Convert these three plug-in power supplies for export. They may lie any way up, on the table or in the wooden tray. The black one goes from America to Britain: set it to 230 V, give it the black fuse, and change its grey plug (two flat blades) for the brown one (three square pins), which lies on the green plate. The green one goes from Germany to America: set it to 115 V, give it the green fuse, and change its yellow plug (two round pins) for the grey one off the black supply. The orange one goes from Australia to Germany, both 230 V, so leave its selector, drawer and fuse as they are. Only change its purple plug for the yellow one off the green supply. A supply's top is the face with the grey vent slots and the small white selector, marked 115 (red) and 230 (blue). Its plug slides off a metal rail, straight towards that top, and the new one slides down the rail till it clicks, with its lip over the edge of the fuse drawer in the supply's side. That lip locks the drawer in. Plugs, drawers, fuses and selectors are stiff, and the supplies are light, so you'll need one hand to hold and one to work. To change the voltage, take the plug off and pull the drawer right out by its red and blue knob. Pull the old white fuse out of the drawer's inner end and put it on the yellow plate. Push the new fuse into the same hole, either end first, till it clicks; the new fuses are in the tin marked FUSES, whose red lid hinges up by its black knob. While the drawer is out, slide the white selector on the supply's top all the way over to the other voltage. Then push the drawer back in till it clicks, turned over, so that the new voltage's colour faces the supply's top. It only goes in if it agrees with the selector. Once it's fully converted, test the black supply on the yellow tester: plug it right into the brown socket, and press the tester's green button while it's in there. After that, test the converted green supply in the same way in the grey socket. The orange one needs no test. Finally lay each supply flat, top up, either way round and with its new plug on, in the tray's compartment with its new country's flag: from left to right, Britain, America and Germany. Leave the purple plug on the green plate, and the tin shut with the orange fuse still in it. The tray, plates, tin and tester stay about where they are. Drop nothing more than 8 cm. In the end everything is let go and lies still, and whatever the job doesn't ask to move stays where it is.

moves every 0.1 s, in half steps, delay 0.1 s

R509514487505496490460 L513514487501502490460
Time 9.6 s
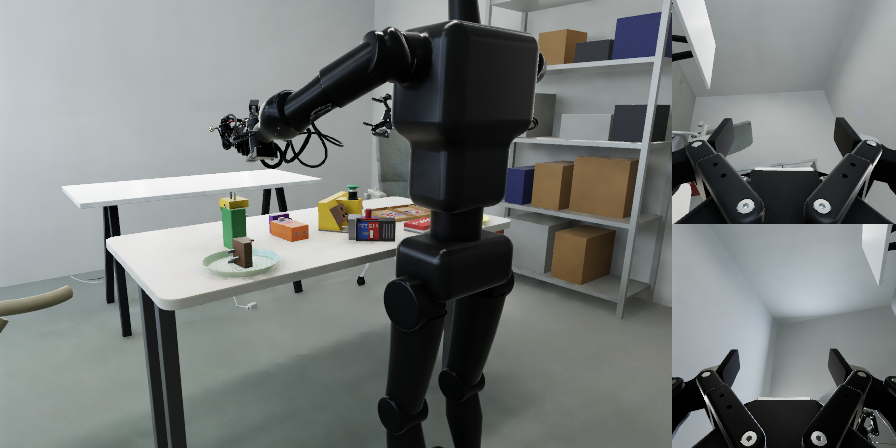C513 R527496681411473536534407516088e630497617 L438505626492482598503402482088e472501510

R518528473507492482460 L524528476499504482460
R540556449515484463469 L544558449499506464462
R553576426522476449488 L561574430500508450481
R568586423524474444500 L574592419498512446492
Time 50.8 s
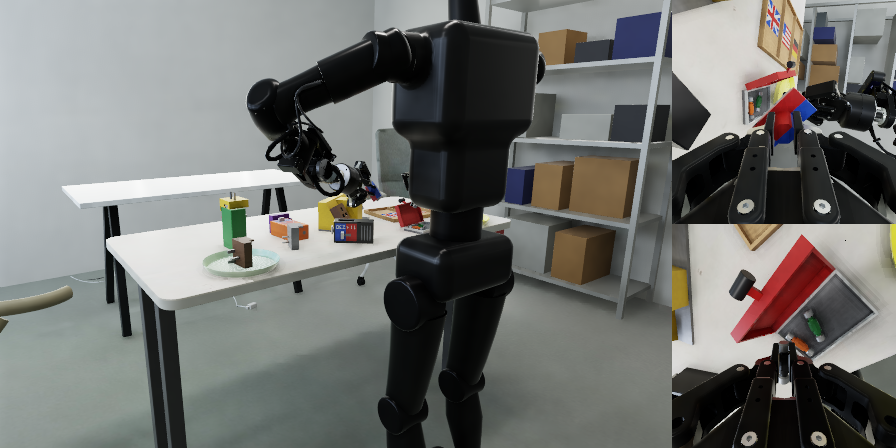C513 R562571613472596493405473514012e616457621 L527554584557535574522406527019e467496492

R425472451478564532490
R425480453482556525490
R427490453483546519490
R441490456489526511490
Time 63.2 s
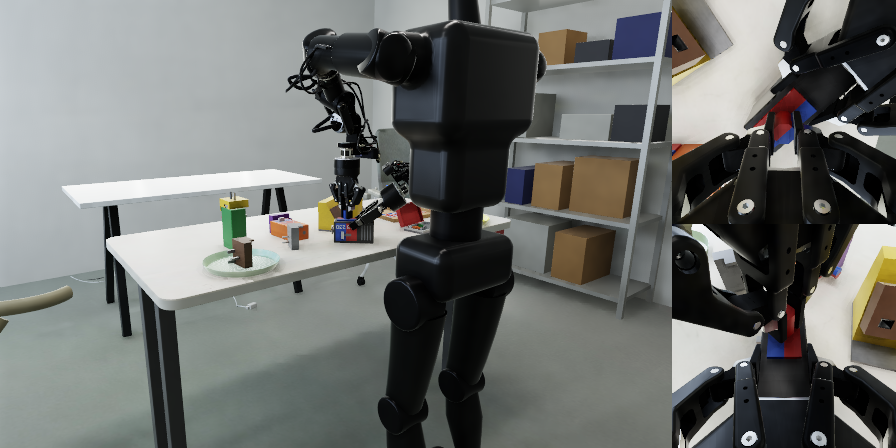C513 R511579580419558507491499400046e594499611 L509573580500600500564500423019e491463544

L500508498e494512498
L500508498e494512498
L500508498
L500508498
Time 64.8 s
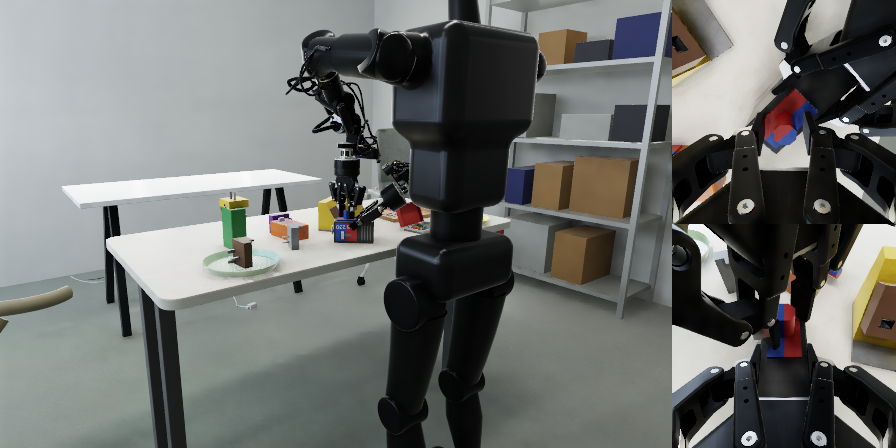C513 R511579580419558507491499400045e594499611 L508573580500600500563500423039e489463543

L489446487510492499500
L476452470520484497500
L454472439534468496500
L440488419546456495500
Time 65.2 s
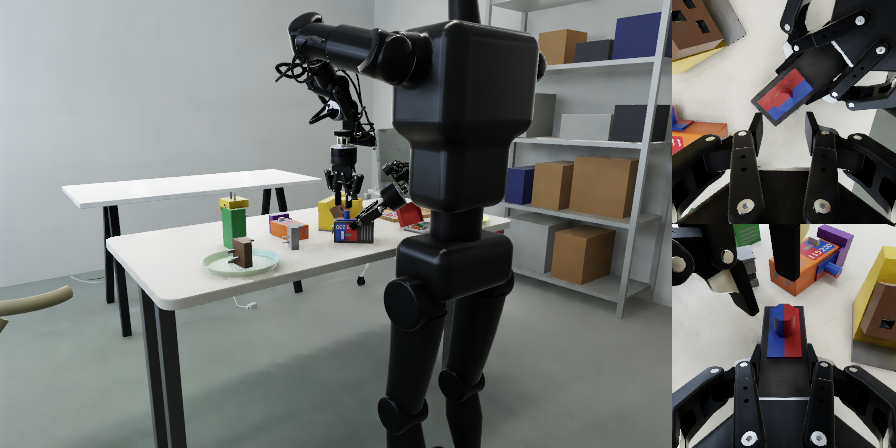C513 R511579580419558507491499400045e594499611 L505564577500599512569509429041e481456533

L431502395549448491500
L430510391547448491500
L429516393547448491500
L432522391547448491500
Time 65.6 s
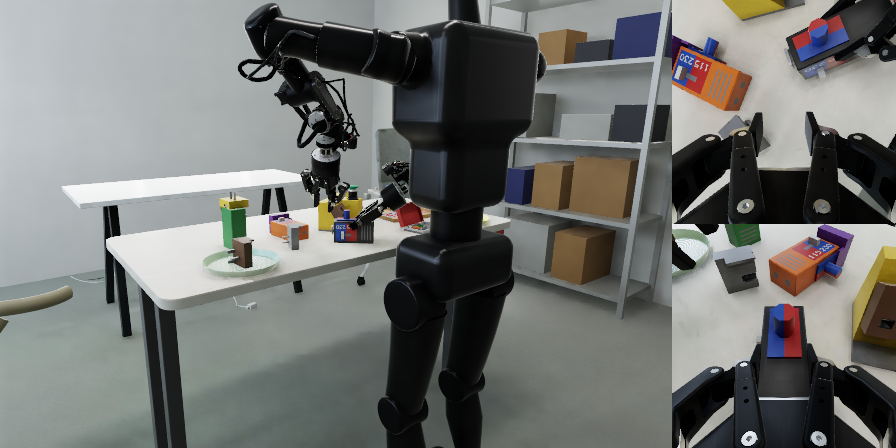C513 R511579580419558507491499400045e594499611 L490563561493587548589528463041e465460503

L430528385547446491500
L430532383545446491500
L422538378543446493500
L413538373553442494500e573588345
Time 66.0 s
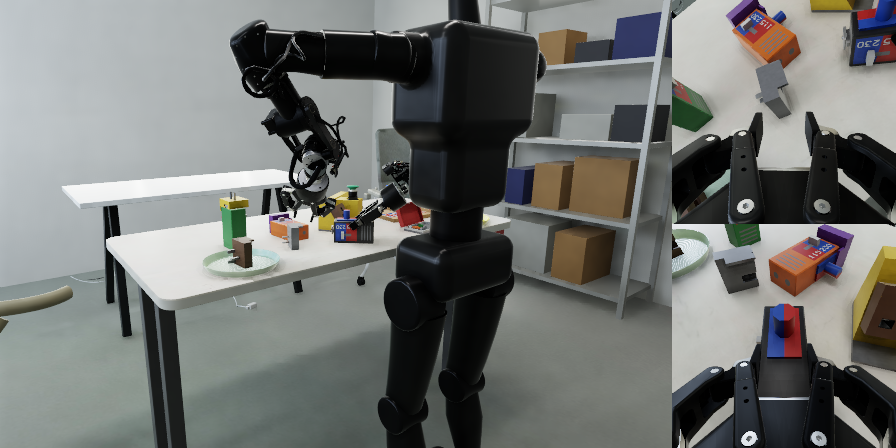C513 R511579580419558507491499400045e594499611 L478566545478566572596528503041e464473475

L400548351559434494500e592602356
L394556328565428495500e692630305
L400562322563428494500e770652309
L384560301562420496500e830668347
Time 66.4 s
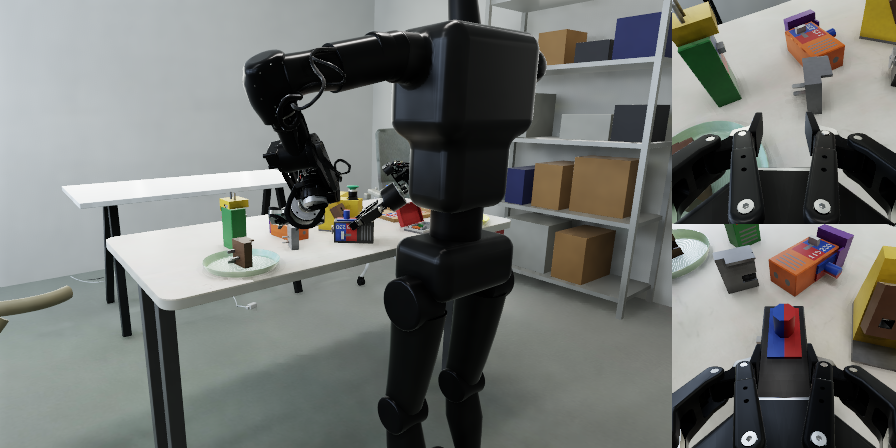C513 R511579580419558507491499400045e594499611 L470570539466546582594515530041e475488457

L369558278546418501500e825646387
L367558252530418504500e798616429
L389558253512428503500e738574455
L429556284500444500500e668538476
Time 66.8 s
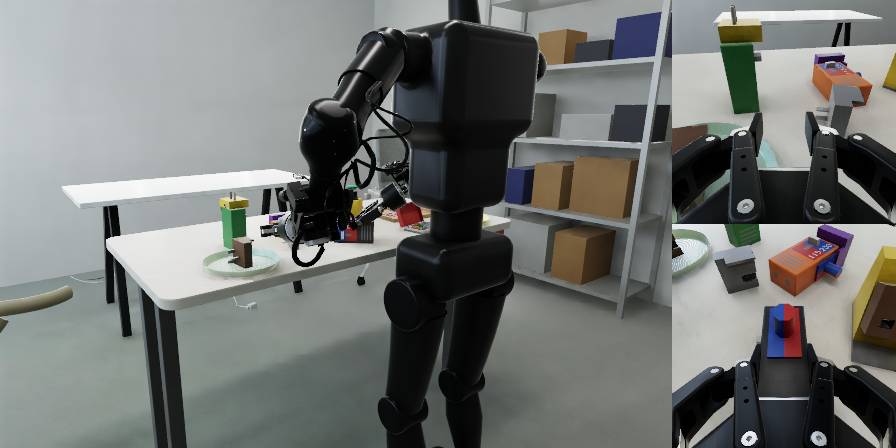C513 R511579580419558507491499400045e594499611 L459572533451523584587500550041e502507445

L476540362494466498500e589512490
L501514460498490498500
hold
hold
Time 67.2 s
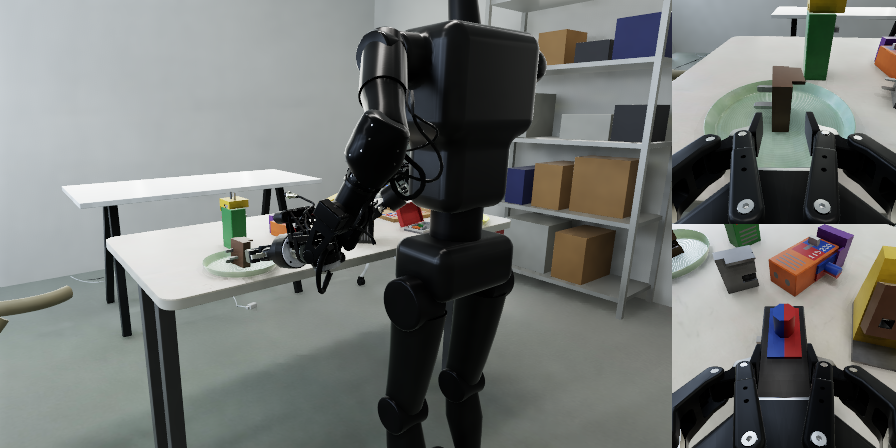C513 R511579580419558507491499400045e594499611 L453578511437524573576501565041e520511442

hold
hold
hold
hold
hold
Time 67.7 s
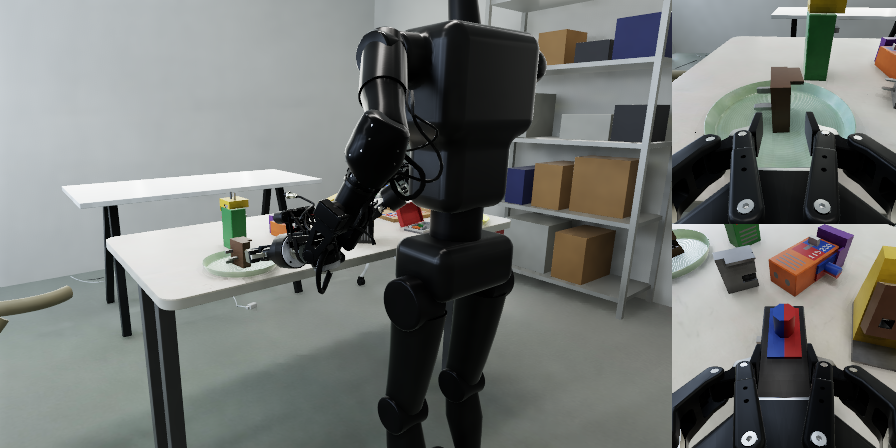C513 R511579580419558507491499400045e594499611 L453578511437524573576501565041e519511443

hold
L489508511
L478516523
L474516532
L475518534e498530530
L480514529e502526526
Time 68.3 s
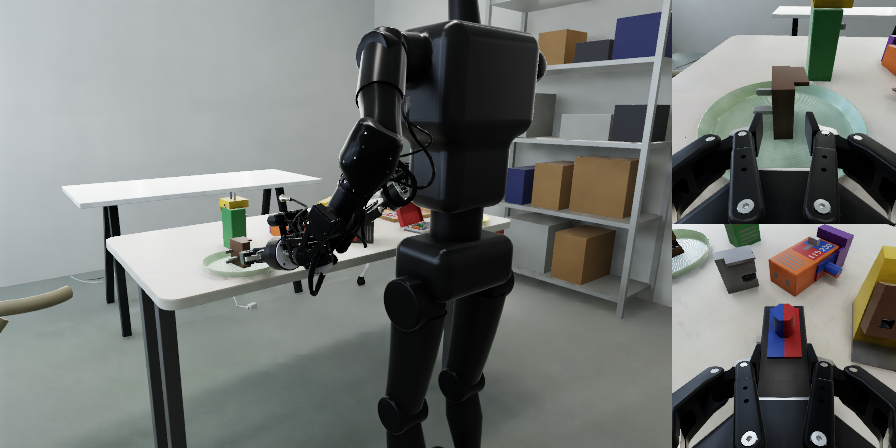C513 R511579580419558507491499400045e594499611 L449581515437524573576501565041e517515446

L482508521
L491504511
L498502506
hold
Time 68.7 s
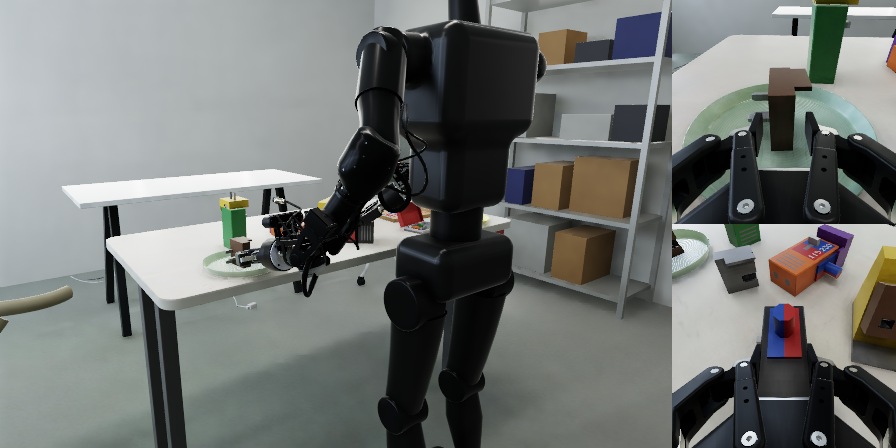C513 R511579580419558507491499400045e594499611 L446582519436524573576500566041e517518450

hold
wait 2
L500502500500500500460
L500500498500500500460
L502500500500500500472
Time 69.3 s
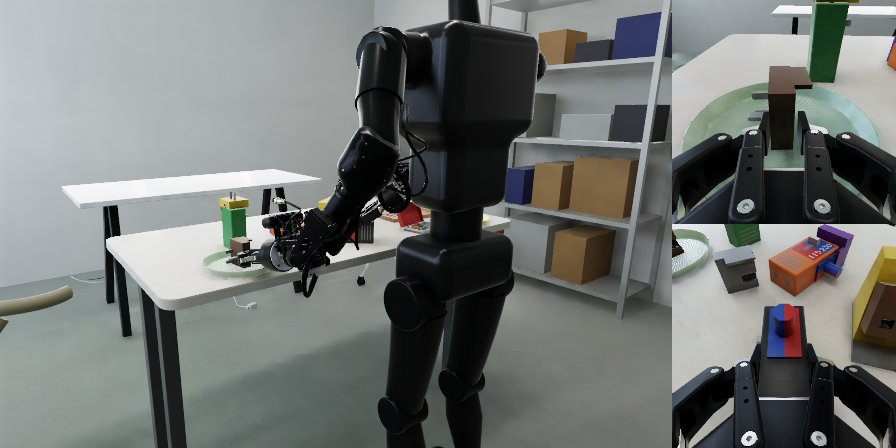C513 R511579580419558507491499400045e594499611 L446583519436524573576501566025e517518450

L502500500500500500478
L502476500500500500478
L502454500500500500478
L532446498500510502490
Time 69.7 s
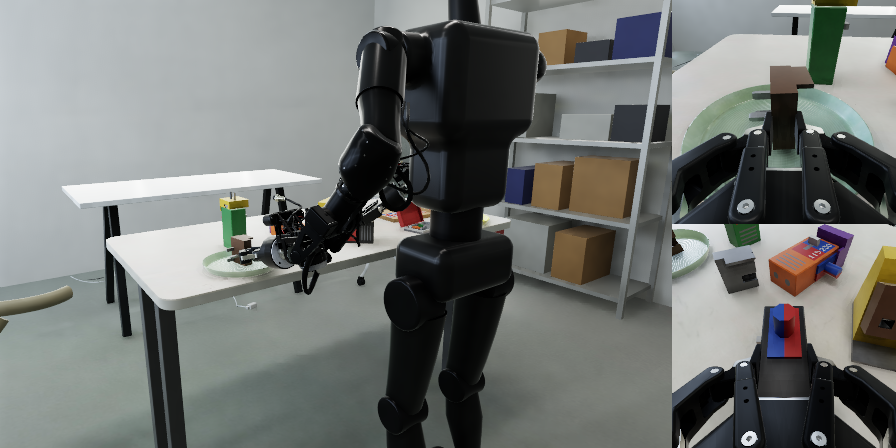C513 R511579580419558507491499400045e594499611 L446580519436525573575500566022e518516448

L564450497500520502490
L600468507498534500490
L623482523498546500490
L623498549500552500490e501490492
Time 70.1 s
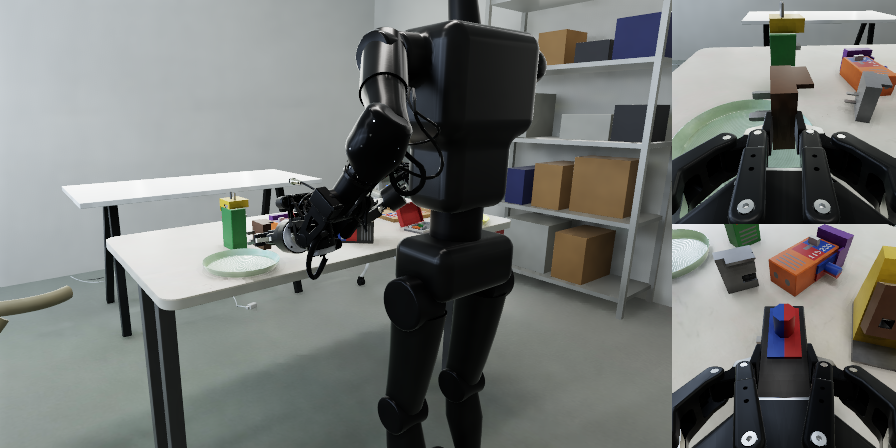C513 R511579580419558507491499400045e594499611 L462571521451524584586501550022e520509441

L613506572500552500490e485510509
L594512593500550500490
L583516606502550500490
L552522614502544502490
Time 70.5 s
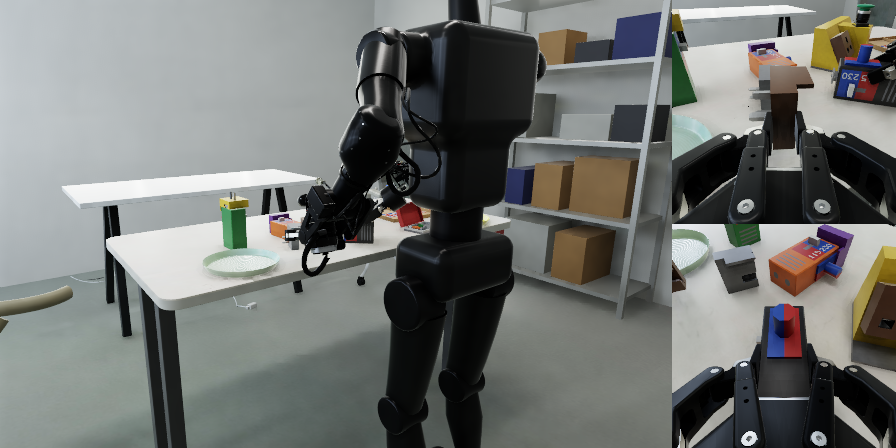C513 R511579580419558507491499400045e594499611 L485574537486525596599500515022e515511443

L532530617502538502490e416546578
L513520595502524502490
L507512575502512502490
L510510555
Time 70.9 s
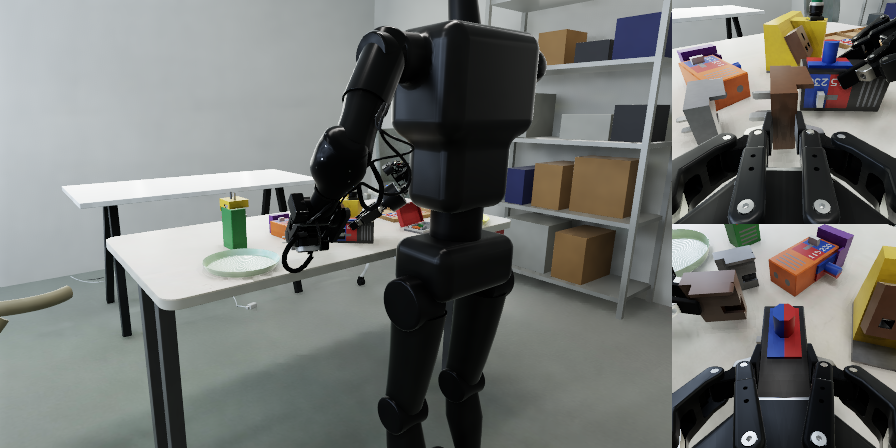C513 R511579580419558507491499400045e594499611 L492579557507525597600500492022e503519455

L509508545
L514504529e477500518
L517500515e477494508
L511498513
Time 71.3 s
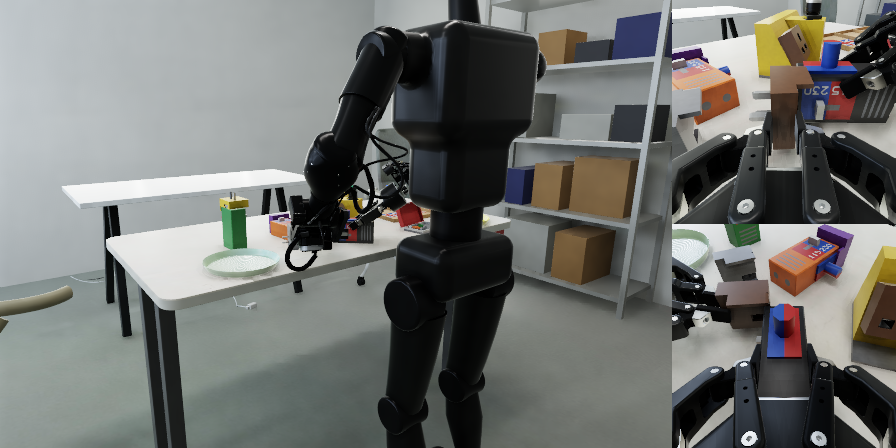C513 R511579580419558507491499400045e594499611 L495581565508524597600500491022e500521461

L503496520
L500496524
L502496522e475496518
L501498512e475494512
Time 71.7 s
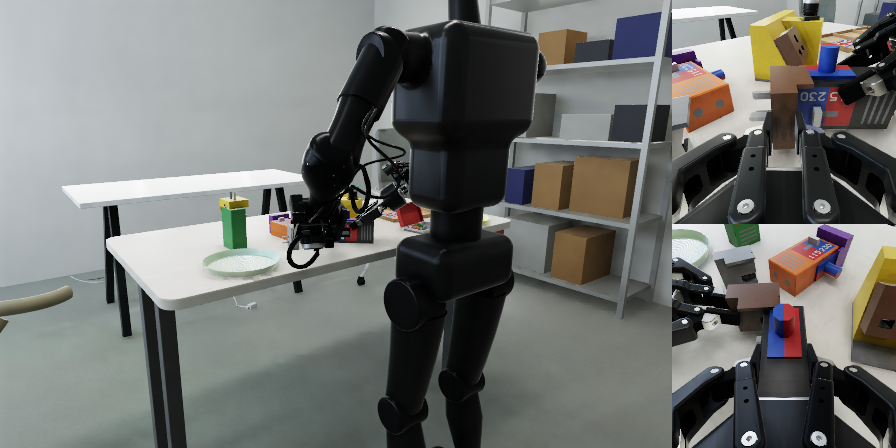C513 R511579580419558507491499400045e594499611 L496581568509524597600500491022e498521463

L498496504
L496496502
L498496502
L498496502
L498496502
L498498502
L498498502
L498498502
L498498502
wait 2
L499498510
L501500520
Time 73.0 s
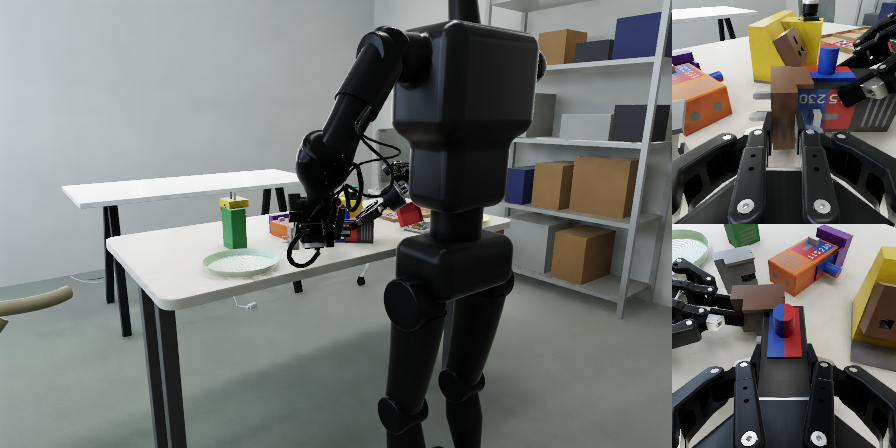C513 R511579580419558507491499400045e594499611 L496581569509524597600501491022e495521465

L502500524
R500500496 L504500522e480498521
L503502518e476496520
R499500492 L503500520
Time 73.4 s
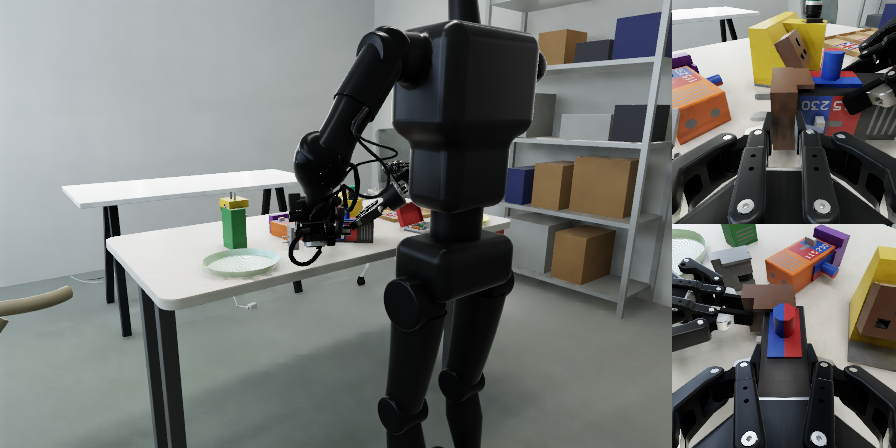C513 R511579581419558507490499400046e594499611 L496581573508524597600501491022e494521467

R500500494 L503500516
L505502514
R500500494 L503500510
R499500492 L504500506e489496507
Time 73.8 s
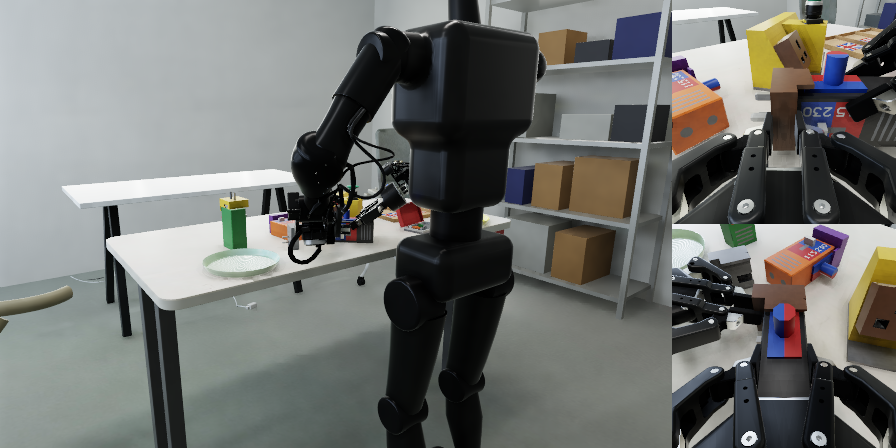C513 R511579581419558508490499401046e594499611 L496581576509524597600501491022e492521470

R499500490 L504500504e489496507
R499500490 L504500502
R499500488 L504500502
R499500488 L504500502
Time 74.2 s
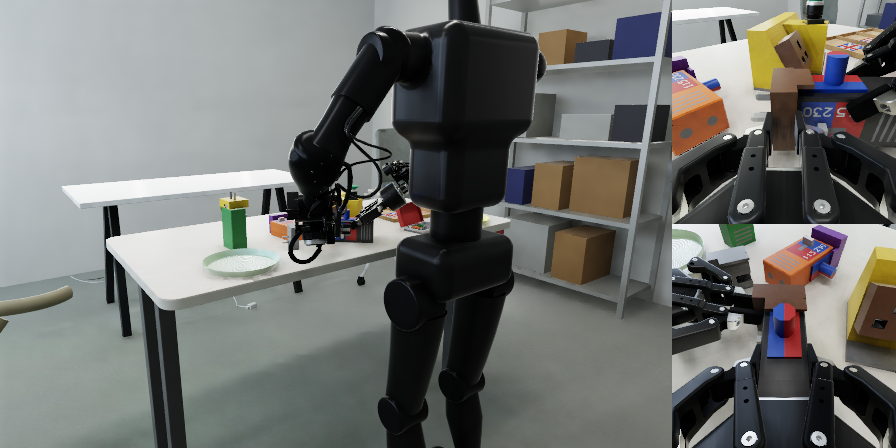C513 R511579582419558508489499401046e594499611 L496581576508524597600501491022e491521471

R499500488 L504500502
R499500488 L504500502
R499500488 L504500502
R499500488 L504500502
R499500488 L504500502
R499500488 L504500502
R499500488 L504500502
R501500488498496500540 L504500500
R501500488498496500540
R501500492500498500535 L502500498
R500500506502502500516e516514499 L502502496
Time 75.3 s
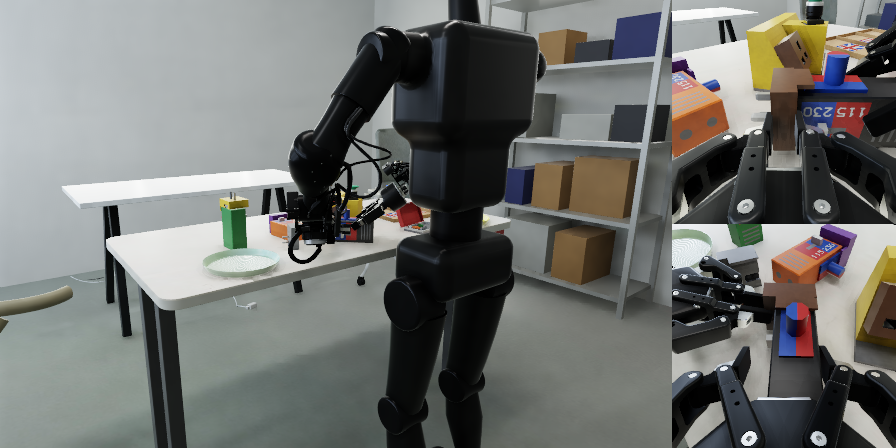C513 R511579579419558506492498400076e594499611 L496580576508524597600501491022e491521471

R504478506e525502512 L502502494
R509456511 L503504492e486492503
R510438495498494496500 L501504490e486490503
R511432483499488492500 L503504492
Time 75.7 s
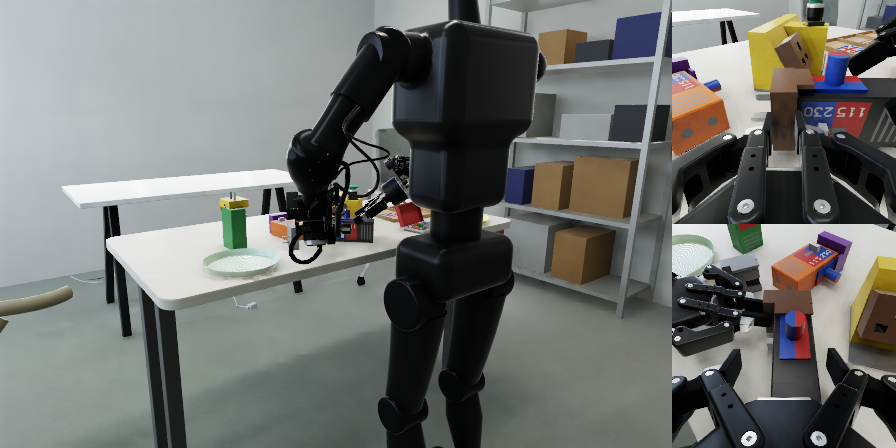C513 R513574579420559505492498400085e597497613 L496580576508524597600501492022e490520471

R507440460503474488500 L501498492492504499490
R506456438505462482500e487448511 L501490490484506501490
R502468450503470488500e488464505 L499480488468514506490
R498476472502482494500 L499474486453520509490
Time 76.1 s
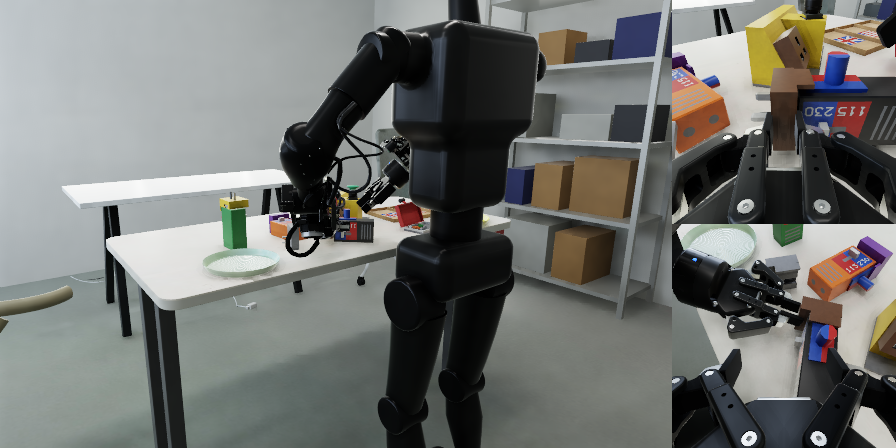C513 R516565569427568490512498401085e596486616 L496579575511533594599500488022e485515470

R499490490502492496500 L497472486449520512490e423414515
R494492496 L497474488447518514490e433424533
R496496500 L499476490445518516490
R496496502 L498478494445514518490
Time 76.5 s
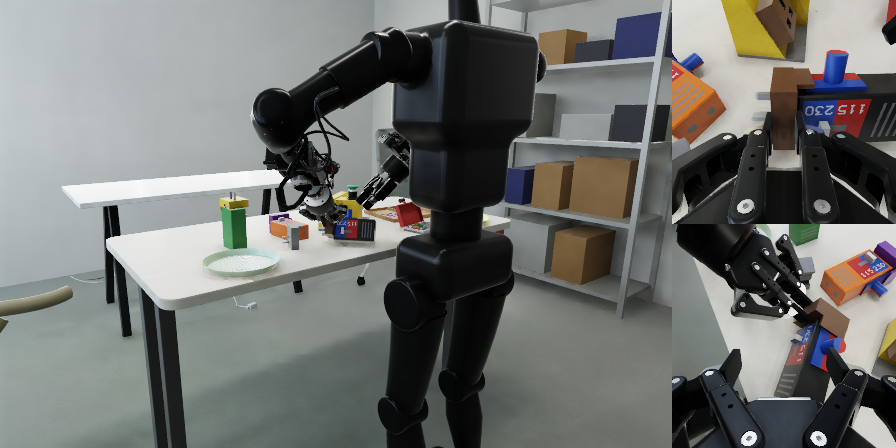C513 R516563566430570487517498401085e594483616 L496576571518568571597500476022e472502474

R496498502 L502482496447508516490
R496498502 L506486500447502516490
L510492501449494514490
L512494503451488513490e486446637
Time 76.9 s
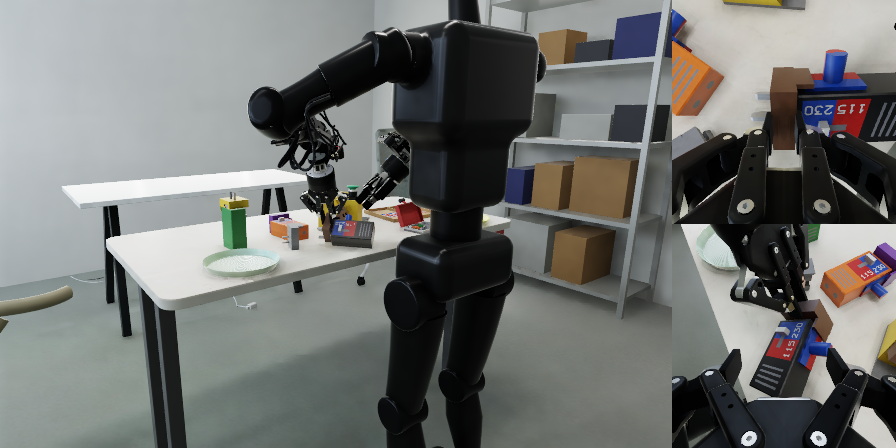C513 R515563566430570486517498401085e594483616 L496574568510593536597499474022e468498490

L501502490447478512490e491406650
L491502487443468512490e512360673
L483506485441460512490e540362673
L469506490443454516490e567388659
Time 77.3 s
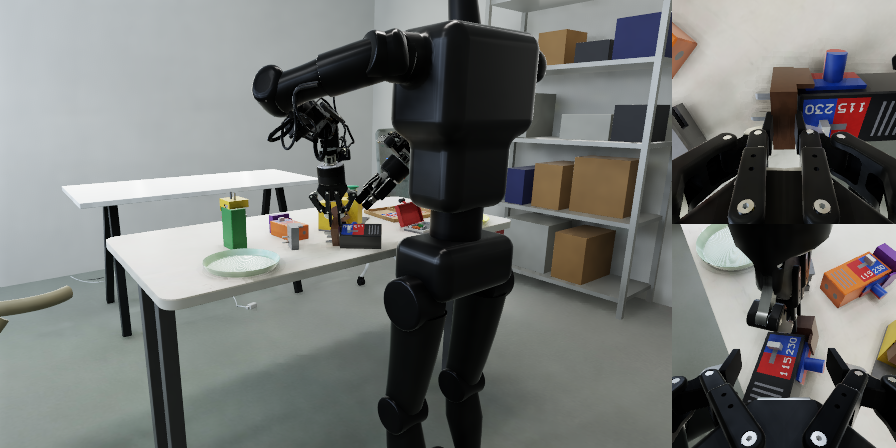C513 R515563566430570487517498401085e594483616 L501576565507600505599493490022e468486514

L466506502455460515490e572438619
L479510509467472510490e564482581
L492514503484488503490
L496516500
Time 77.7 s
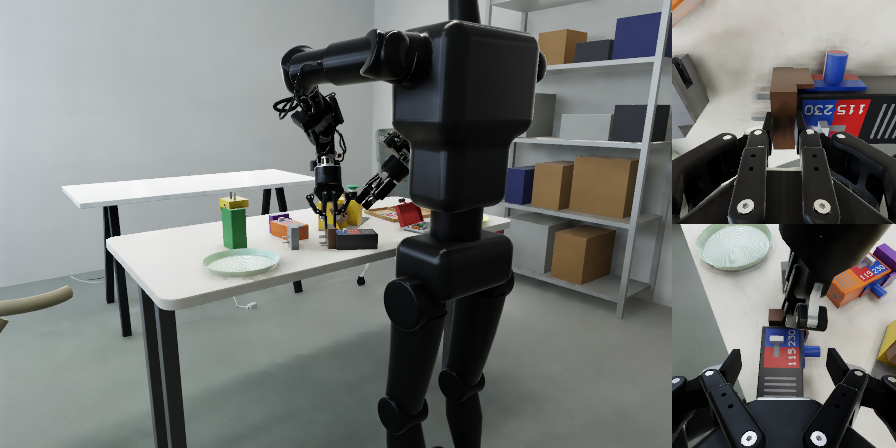C513 R515563566430570487517498401085e594483616 L497578564504597477599499516022e479474535

L498510496
L498510496e509496509
L500500500
L500500500500500500490
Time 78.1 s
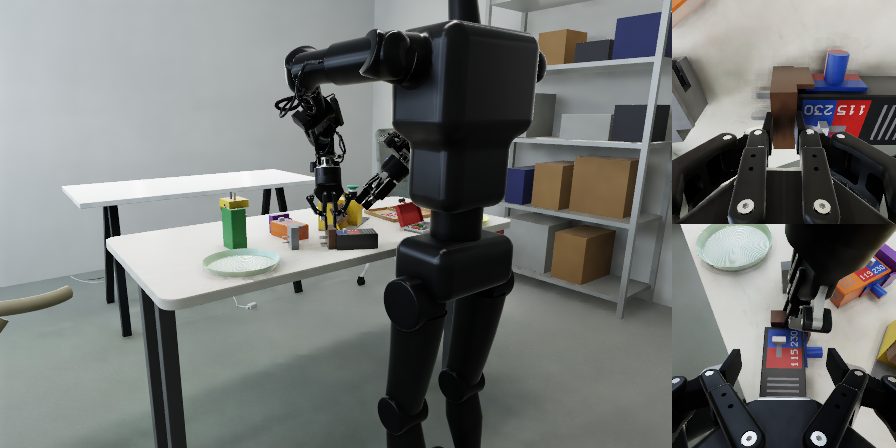C513 R515563566430570487517498401085e594483616 L497578565505597477599499516022e480474536

L500496498
L500494496
L498496498
L498500496
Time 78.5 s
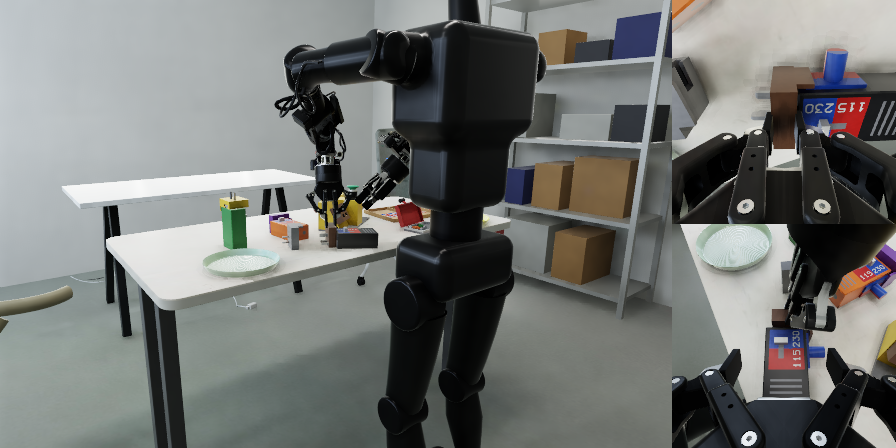C513 R515563566430570487517498401085e594484616 L497577565505597477599499516022e480474536

L498500496
R490524499 L498502496
R482546499502500502500 L500506496
R482568497 L500508496
R482578495 L500510498e517488515
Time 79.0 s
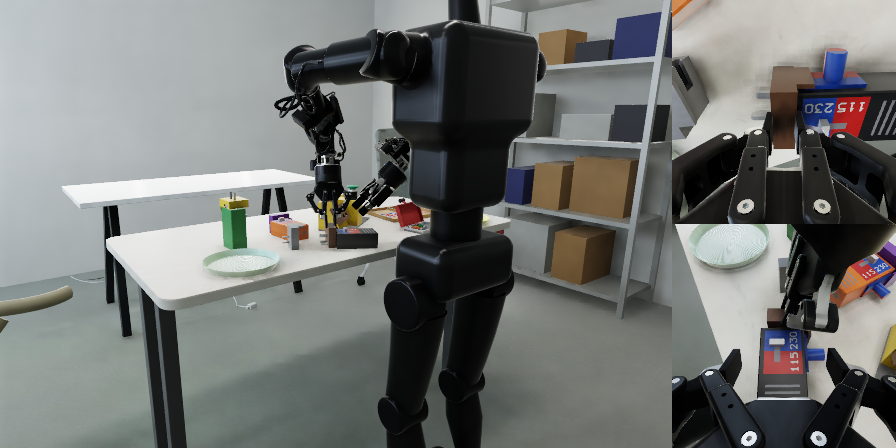C513 R512569566429569487517500401085e592488614 L497577565505597477599499516022e480474536

R490568497 L500510500e521482520
R498556496e507550480 L496506502
R500544498e515544485 L496506500
R502538498 L496506500
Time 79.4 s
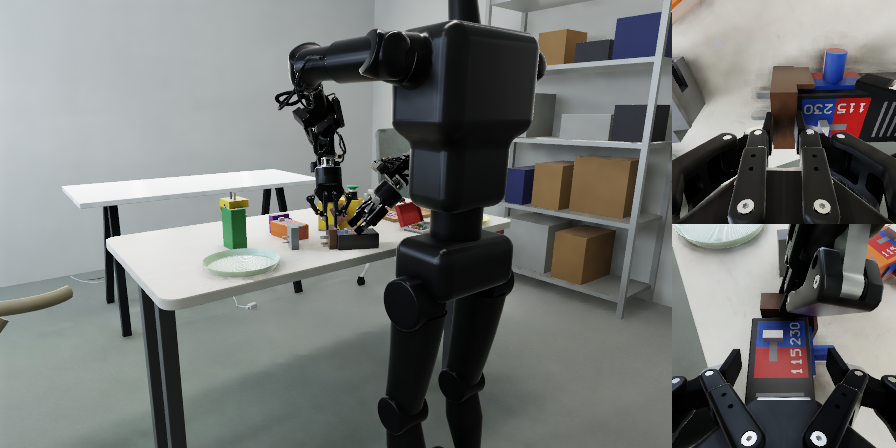C513 R510581566429569487517500402085e591497610 L498578565506597477599498516022e483472539

R500520498 L496506500e515488513
R502508496 L496506500e515488513
L496506500
L496506500
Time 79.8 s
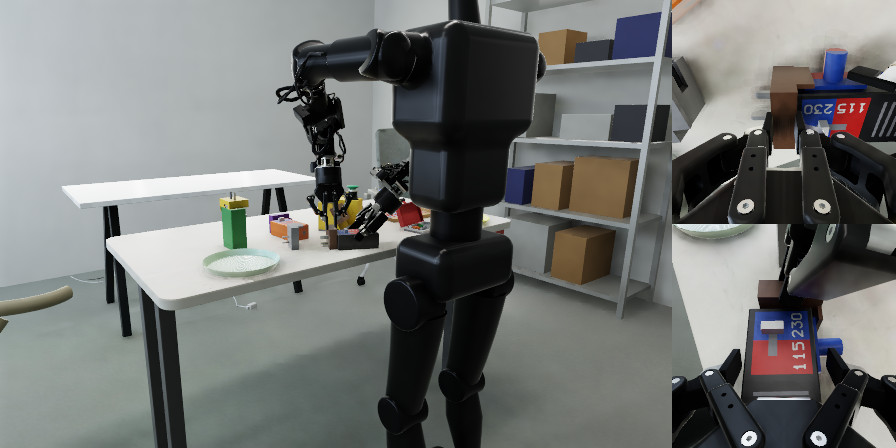C513 R510585566429569487517499401085e592501609 L498578565506597477599498516022e484470540

L496506500
L496506500
L496506500
L496506500
L496506500
L496506500
L496506500
L496506500
L496506500
R500500500502498500460 L496504500500500502517
R500498500502498500460 L496502500500500502517
R500498502500500500460 L496496500500500502514
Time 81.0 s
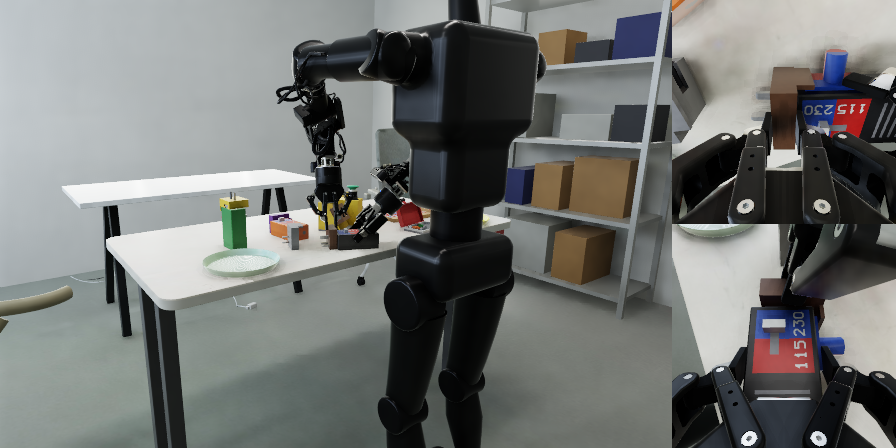C513 R510585566429569487517500402072e592501608 L497578565505597477599499516029e485470540

R500500502500500500460e514512501 L498490500e513480509
R500500502500500500460e516514499 L497468508500498498500e515462509
R500500502500502500460 L495448518502498500500
L504444552515484491500
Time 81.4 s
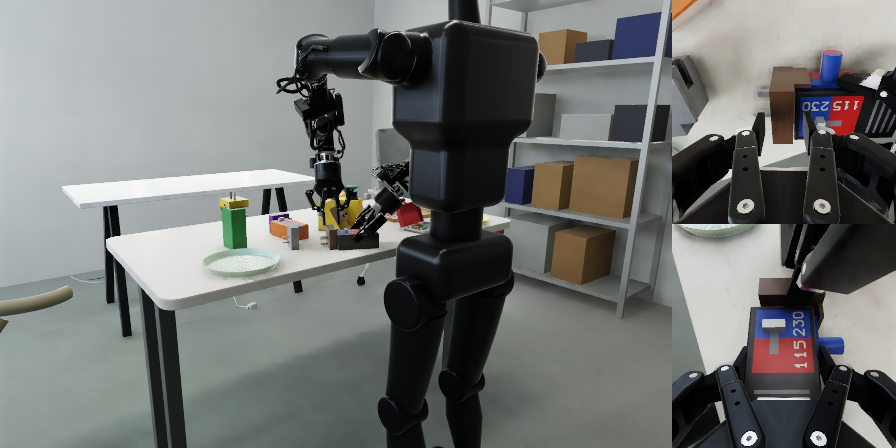C513 R511585566429569487518500402069e593502608 L497574566506597477598498517037e486466541

L516450579524468480500
L521454604532456472500
Re518516499 L524458616538450469500
R512478503e529504512 L526460616538448467500
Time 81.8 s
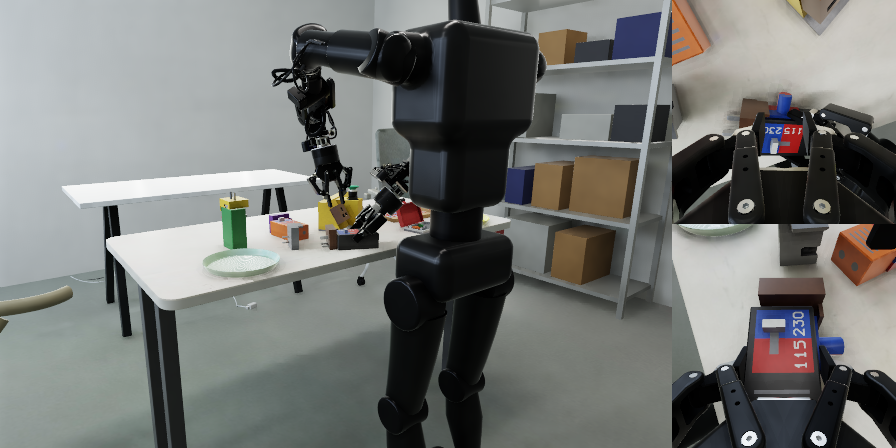C513 R510585566429569488518500402069e594502609 L502563585525597500590477538037e483461538

R526456506 L526460612536450467500
R535438539499514490490 L528460612536450467500
R545432569499526480490 L528462612537450465500
R547430602500536472490 L527468596532456468500
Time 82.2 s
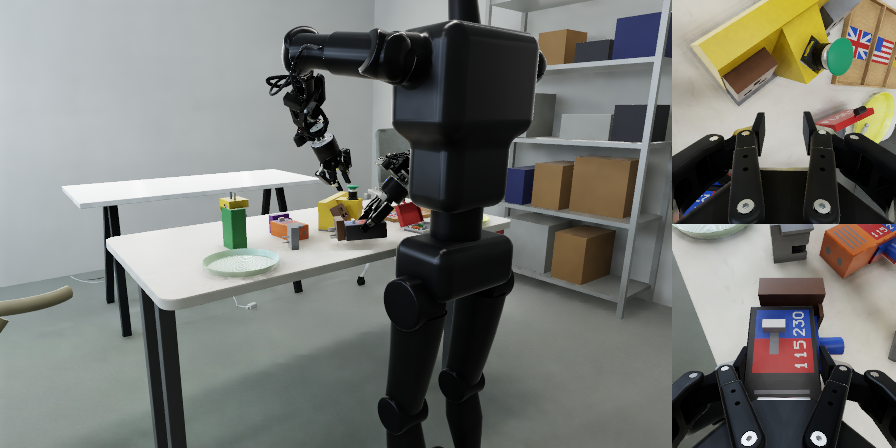C513 R518577570434574492510498401069e600497614 L508554610540583540561444556037e479464535

R552434618498544466490 L524476582528462472500
R543434621500546466490 L520484556519474481500
R540438613500542468490e467340512 L516496531509486489500
R515454599508528476490 L509500513504494494500
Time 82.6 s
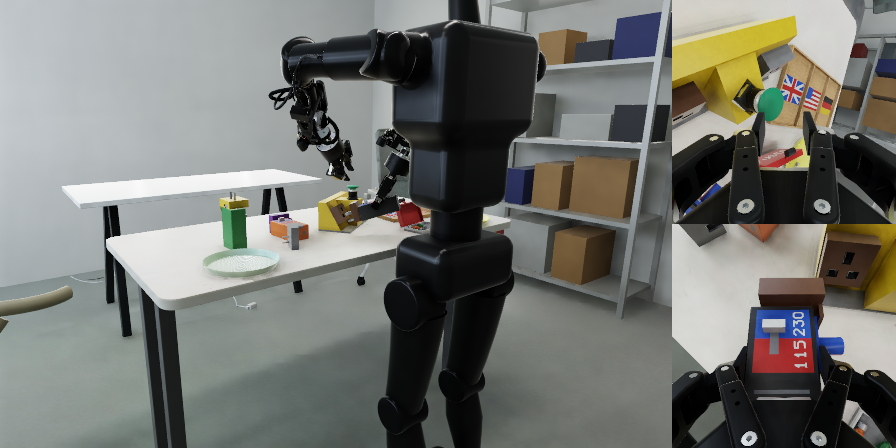C513 R530567591457590505477495403069e603480620 L512548626540566564536425555037e478469534

R488472579507518488490 L504504502
R479502537500508494490 L502504498
R467512520e461482483 L500504498
R478510502e467480486 L500504498
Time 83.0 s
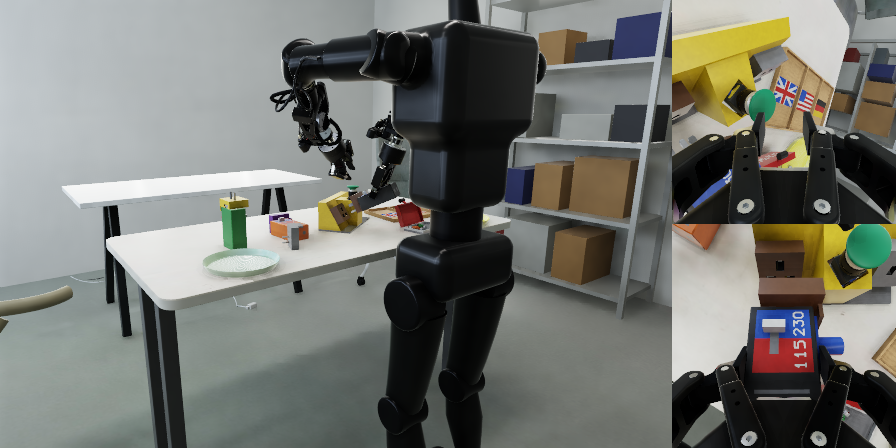C513 R529564604466593512464499407069e599468619 L513548627540565565534424555037e479470535

R490498505 L500504498
R496498500
hold
hold
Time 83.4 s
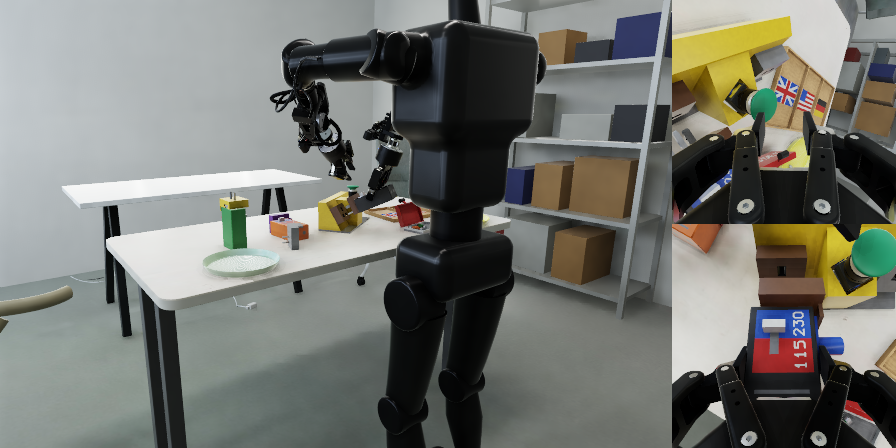C513 R528564605466593513465500406069e595466618 L513548627540565565534424555037e479471535

hold
hold
hold
hold
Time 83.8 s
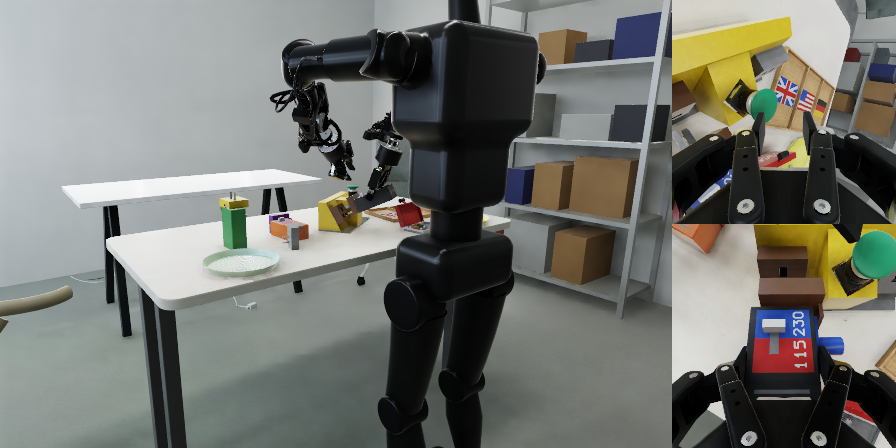C513 R527564605466593513465500406069e595466618 L513548627540565565534424555037e479471535

hold
R492504503 L504512506500500500462
R484508505 L507522511500500500462
R481508507e471486486 L511526511498500500476
R484508505e469480482 L509522509
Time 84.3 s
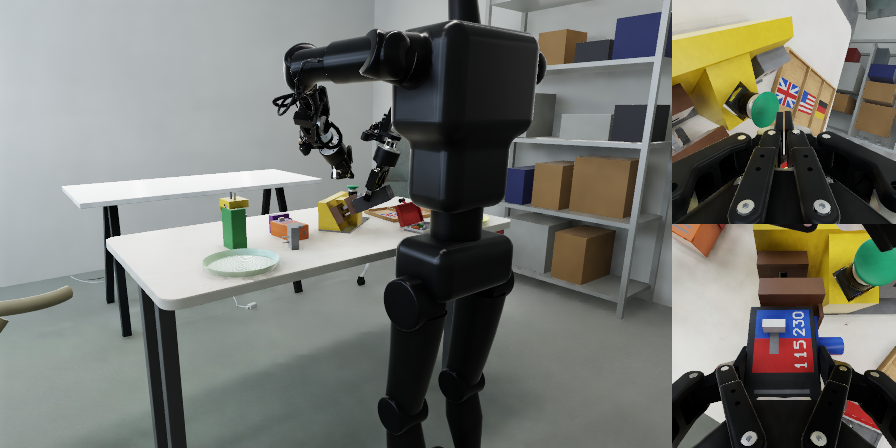C513 R525565605466593512465499406069e593466617 L513551629540565565534424555002e480473536

R483506511 L506512504
R485506509 L502506500
R492504503
Re490492493
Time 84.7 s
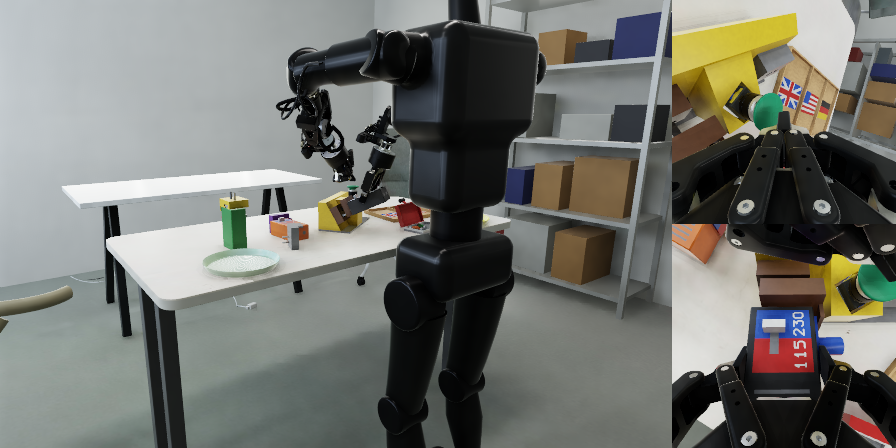C513 R522566607466593513465500406069e589465615 L514553630540565565534424555000e481475537

Re492492495
hold
hold
hold
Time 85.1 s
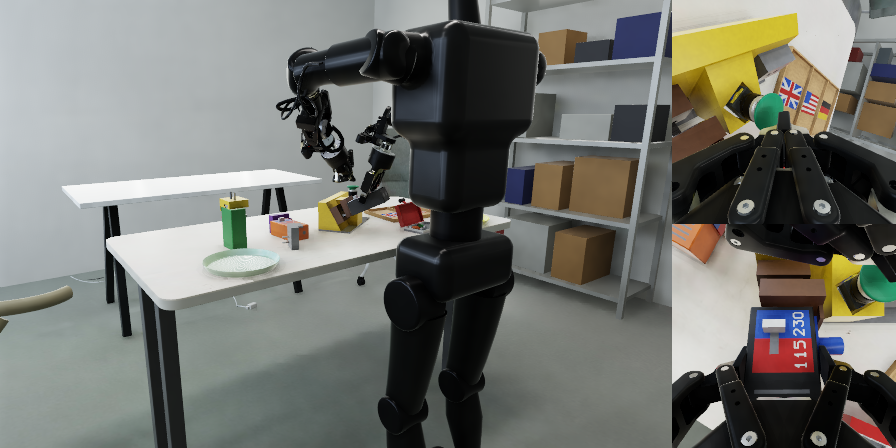C513 R522567606466593513465500406069e588464614 L514553630540565565534424555000e481475537

R494502504
R488506505
R486510505
R486510505
R492506503e485496491 L500508500
